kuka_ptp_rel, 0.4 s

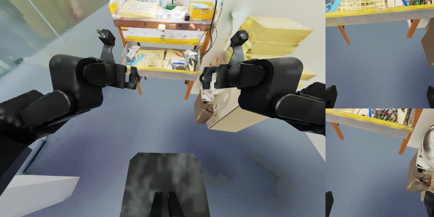R joints -56 44 72 -138 -22 -73 89, 506 -169 272, 74 13 -66, 17 -99 0, 99. L joints 46 -43 -57 138 25 59 -88, 503 169 272, 74 -17 -66, -23 -97 0, 99. Torso joints 140. Base. Camera 219 21 505, 52 1 -85, 2 -100 0

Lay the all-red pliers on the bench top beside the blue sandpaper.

SET_base({forward 18.6, left 7.1, turn_left -0.55})
